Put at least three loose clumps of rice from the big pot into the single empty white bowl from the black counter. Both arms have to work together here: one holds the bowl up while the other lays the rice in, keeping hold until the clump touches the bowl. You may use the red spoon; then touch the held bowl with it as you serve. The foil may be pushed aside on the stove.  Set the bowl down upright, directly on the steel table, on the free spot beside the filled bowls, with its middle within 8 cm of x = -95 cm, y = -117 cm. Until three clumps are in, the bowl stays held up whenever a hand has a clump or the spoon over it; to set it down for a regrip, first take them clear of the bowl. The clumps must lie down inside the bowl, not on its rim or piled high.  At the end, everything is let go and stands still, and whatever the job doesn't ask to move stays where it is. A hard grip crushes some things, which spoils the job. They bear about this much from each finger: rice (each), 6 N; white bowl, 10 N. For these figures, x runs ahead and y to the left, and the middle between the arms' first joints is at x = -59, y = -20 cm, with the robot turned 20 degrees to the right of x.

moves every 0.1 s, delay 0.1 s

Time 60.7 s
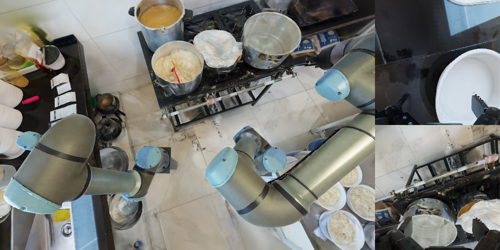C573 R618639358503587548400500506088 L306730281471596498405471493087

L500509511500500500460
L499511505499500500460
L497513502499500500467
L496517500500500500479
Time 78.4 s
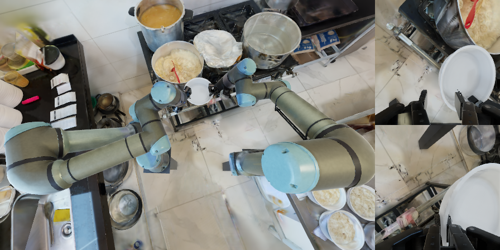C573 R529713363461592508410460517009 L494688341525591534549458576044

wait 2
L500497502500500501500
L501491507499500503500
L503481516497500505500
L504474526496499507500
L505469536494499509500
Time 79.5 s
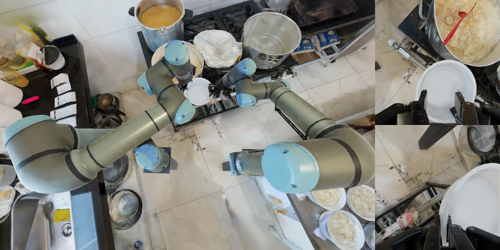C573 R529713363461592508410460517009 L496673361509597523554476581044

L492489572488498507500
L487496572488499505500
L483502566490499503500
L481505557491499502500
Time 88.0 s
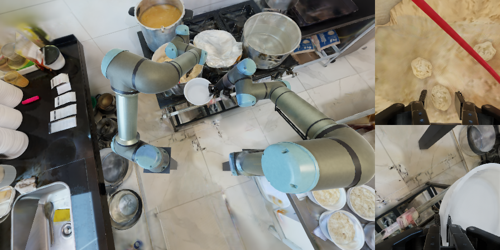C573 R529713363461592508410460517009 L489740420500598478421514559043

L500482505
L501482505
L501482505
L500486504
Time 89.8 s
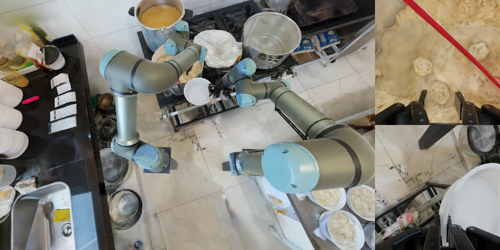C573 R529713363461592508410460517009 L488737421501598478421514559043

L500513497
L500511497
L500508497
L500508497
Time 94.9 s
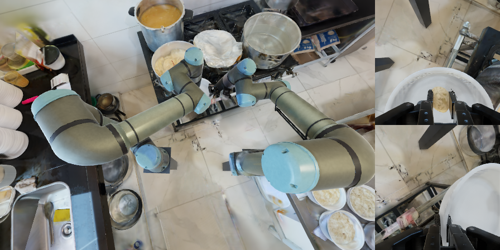C573 R529713363461592508410460517009 L503703360500600501434499575024

hold
L500505500
L500509500
L500512500
L500511500
L500511500
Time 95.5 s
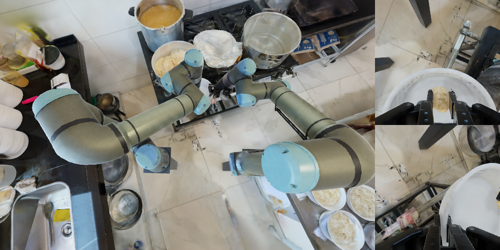C573 R529713363461592508410460517009 L503706360500600501434499575024

L500510500
L500509500
L500508500
L500507500
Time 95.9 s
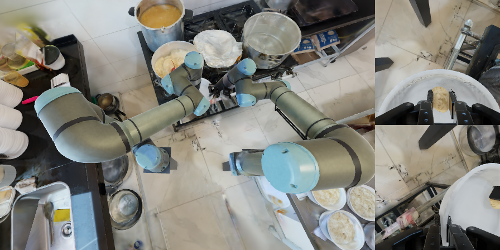C573 R529713363461592508410460517009 L503709360500600501434499575024

L500506500
L500506500
L500506500
L500505500
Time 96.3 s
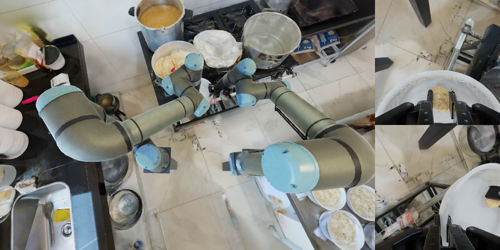C573 R529713363461592508410460517009 L503711360500600501434499575024

L500504500
L500504500
L500504500
L500504500
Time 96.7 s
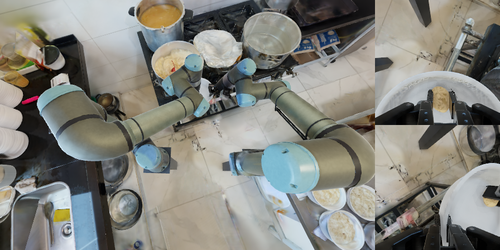C573 R529713363461592508410460517009 L503712360500600501434499575024

L500503500
L500503500
L500503500
L500504500
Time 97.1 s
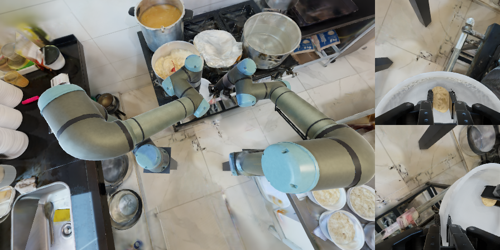C573 R529713363461592508410460517009 L503713360500600501434499575024

L500504500
L500503500
L500503500
L500503500
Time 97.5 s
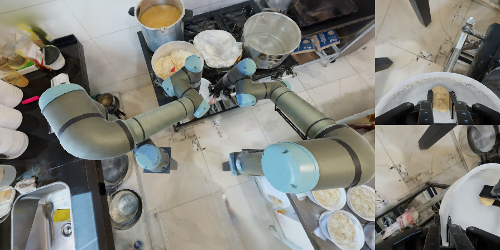C573 R529713363461592508410460517009 L503714360500600501434499575024

L500503500
L500502500
hold
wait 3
L500501500500500500511
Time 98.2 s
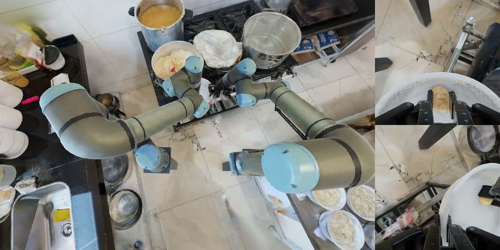C573 R529713363461592508410460517009 L503715360500600501434499575024

L500500500500500500511
L500500500500500500510
hold
hold
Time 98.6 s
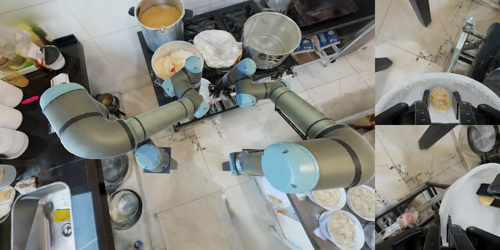C573 R529713363461592508410460517009 L503715360500600501434499575036

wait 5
L500494500
L500488500
L500483500
L500483500
L500486500
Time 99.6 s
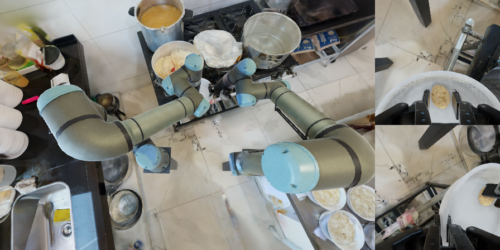C573 R529713363461592508410460517009 L502711359500600501434499575036

L500486500
L500486500
L501483500
L501483500
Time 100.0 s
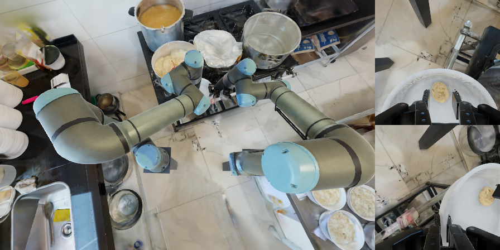C573 R529713363461592508410460517009 L502706359500600501434499575036

L500486500
L500492500
L500498500
hold
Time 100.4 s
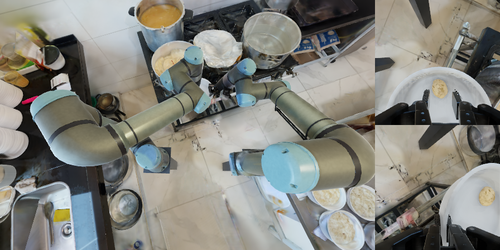C573 R529713363461592508410460517009 L502702359500600501434499575036

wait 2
L503497511
L507491540502501501500
L510485579503501501500
L505486611505502502500
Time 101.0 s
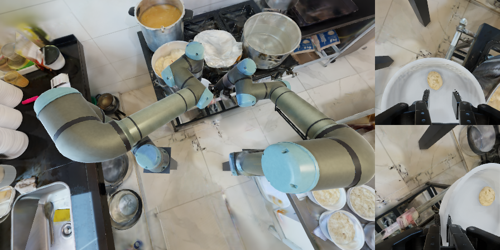C573 R529713363461592508410460517009 L504700364500600502435499576036

L496492623504502502500
L487499611504502502500
L485503578
L491503536
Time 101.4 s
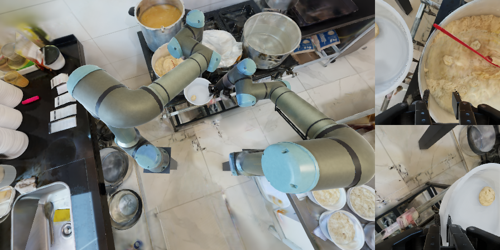C573 R529713363461592508410460517009 L502697408498600508437493577036

L497502510
hold
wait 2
L502521513500501501500
L503566539501501501500
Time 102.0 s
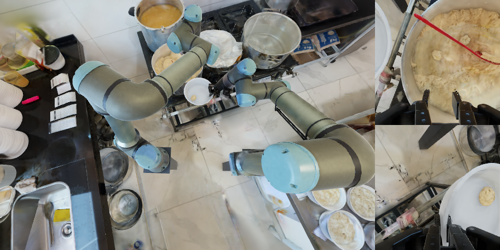C573 R529713363461592508410460517009 L501697414498600508437492577036

L500609560502502501500
L495605553
L495559527
L498517508
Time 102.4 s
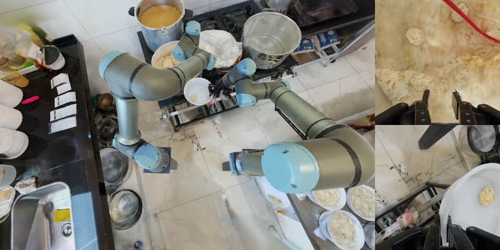C573 R529713363461592508410460517009 L500729430497599510438491578036

hold
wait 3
L499506500501499500505
L499512501502498500505
L499517501502498500505
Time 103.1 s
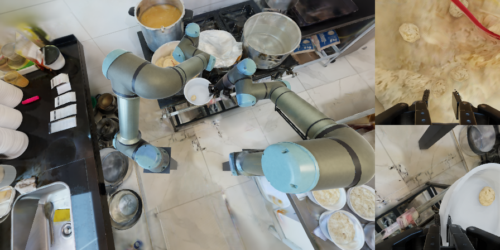C573 R529713363461592508410460517009 L500732432497599511438490578038

L499517501502498500500
L499516500
L499514500
L500513500501499500500
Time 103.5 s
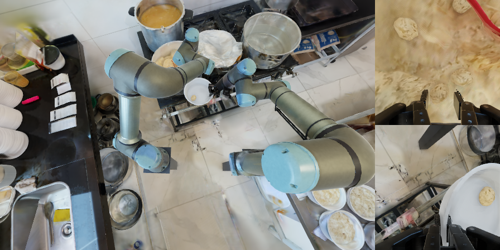C573 R529713363461592508410460517009 L500737432497599513436488576040

L500511500
L499509500
L500507500
L499506500
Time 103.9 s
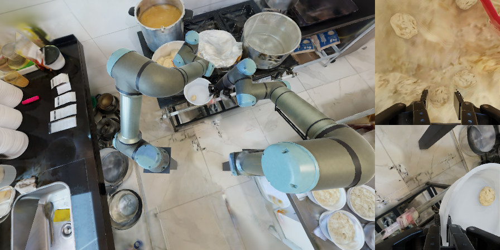C573 R529713363461592508410460517009 L500740433497599514435488575040

L499505500
L499504499
L500503499500499500485
L500502499500499500485
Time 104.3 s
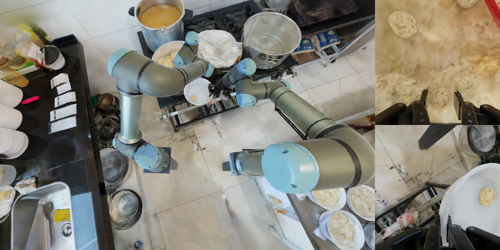C573 R529713363461592508410460517009 L500742433497599514435488575040

L500501500500500500486
hold
hold
hold
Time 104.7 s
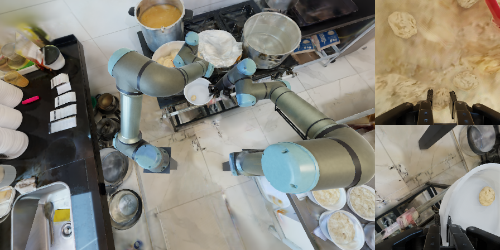C573 R529713363461592508410460517009 L500742433497599514435488575025

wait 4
L500494499
L500488498
L500483497
L501481498
L501487499
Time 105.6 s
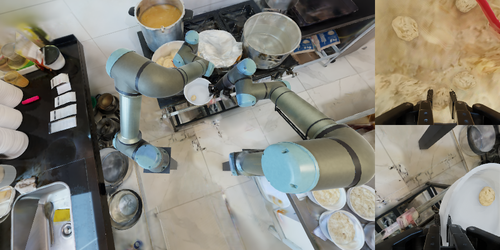C573 R529713363461592508410460517009 L499739432497599513435488575025

L502492500
L501496501
L501497501
L501497501
L501497501
L501497501
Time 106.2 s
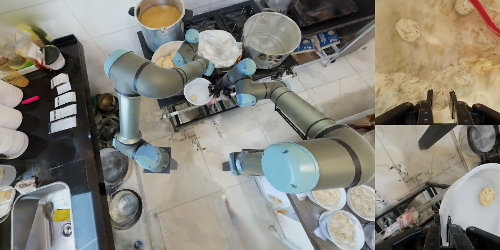C573 R529713363461592508410460517009 L500737431497599513435488575025

L500498501
hold
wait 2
L501482498
L502449493
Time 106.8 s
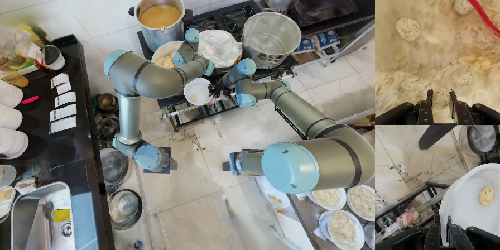C573 R529713363461592508410460517009 L500736432497599514435488575025

L502434491
L501455493
L500486498
hold
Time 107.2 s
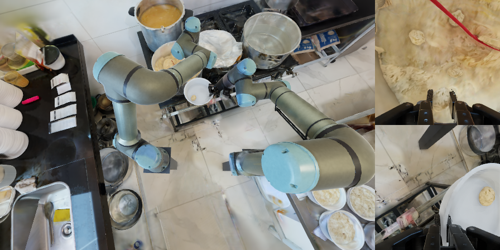C573 R529713363461592508410460517009 L500719429497599514435488575025

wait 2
L501500498500498500500
L502495494500495500500
L504488487500491499500
L505480479500487498500
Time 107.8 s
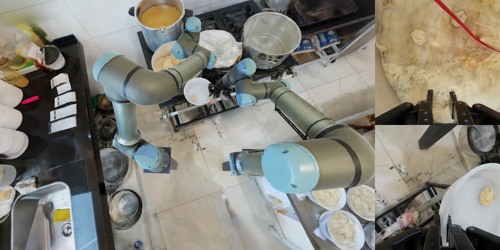C573 R529713363461592508410460517009 L501718428497599514432488573025

L507475473501482498500
L507471468501479497500
L506468465501477497500
L504468462500475497500
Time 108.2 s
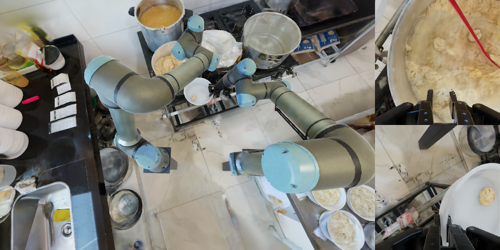C573 R529713363461592508410460517009 L503708419497599514418489556025

L504468460500474497500
L502470460500474497500
L500472461501476497500
L499476464501477497500
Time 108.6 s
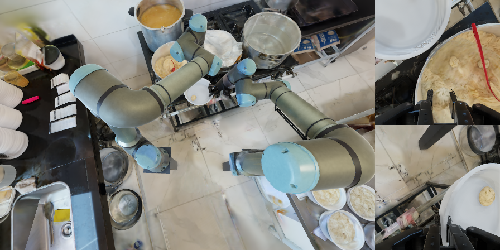C573 R529713363461592508410460517009 L505697405496599513404493527025

L498480467501480498500
L497484473501483498500
L497488479500487499500
L498493487500492499500
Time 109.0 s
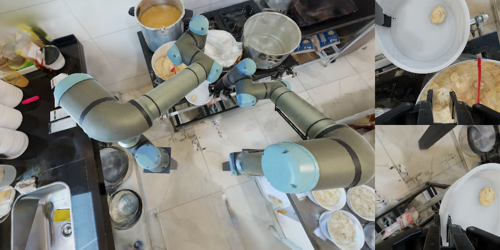C573 R529713363461592508410460517009 L504690394496599514400495503025

L499498494500497500500
L500500498
hold
hold
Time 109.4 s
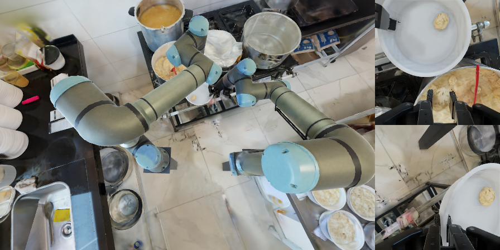C573 R529713363461592508410460517009 L504688392495599514400496498025

hold
L500504496500497499500
L502512487500491499500
L504523475500483498500
L505530466500478497500
L503532464501476497500
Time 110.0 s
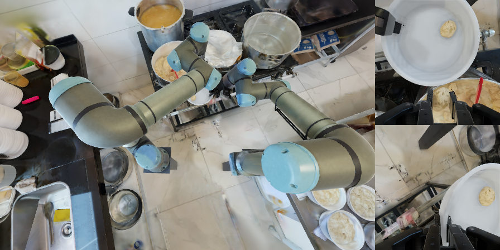C573 R529713363461592508410460517009 L505693386495599513401497485025

L501528467501479497500
L500520477501485498500
L499510489500493499500
L500503497
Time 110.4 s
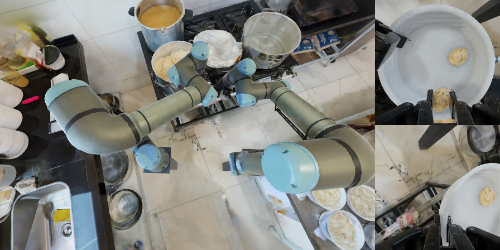C573 R529713363461592508410460517009 L505702376495599513407501462025

hold
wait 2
L500505500
L500509500
L500513501
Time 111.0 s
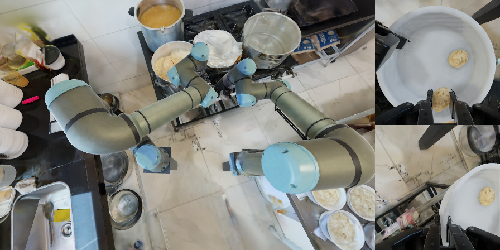C573 R529713363461592508410460517009 L505703375495599513408501462025

L500512500
L500511500
L499510500
L500510500
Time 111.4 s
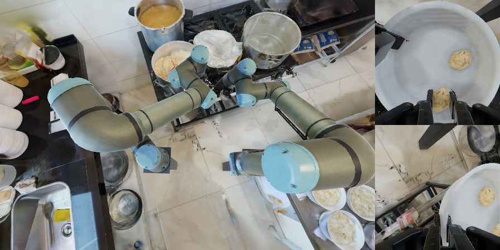C573 R529713363461592508410460517009 L505707376495599513408501462025

L499509500
L499508499
L499507499
L500506500
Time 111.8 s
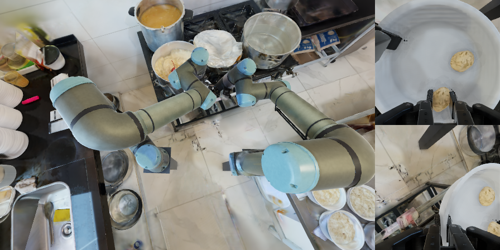C573 R529713363461592508410460517009 L505710376495599513408501462025

L500506500
L500505500
L499505499
L500504500
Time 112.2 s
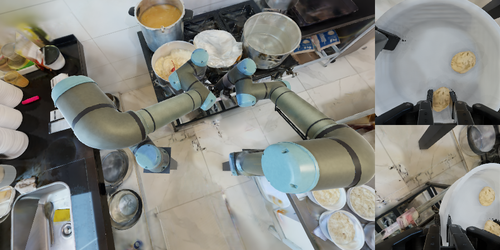C573 R529713363461592508410460517009 L505712376495599513408501462025

L499505499
L500504500
L499504499
L500504500
